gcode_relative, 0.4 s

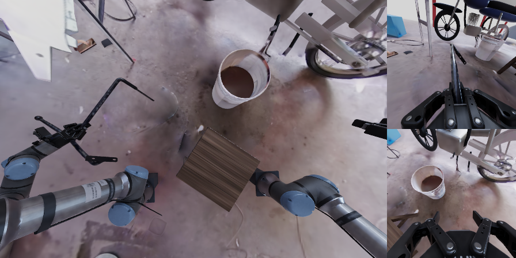R 378 -483 607, 46 -1 -89, -1 -100 0, 88. L 449 724 261, 63 -59 -50, -58 -79 20, 24. Camera 364 79 941, 4 -2 -100, -4 -100 2

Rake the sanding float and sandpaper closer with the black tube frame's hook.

T2 G91 G1 X15.0 Y16.4 Z-6.4 A-8.5 B8.7 C16.0 S0.0
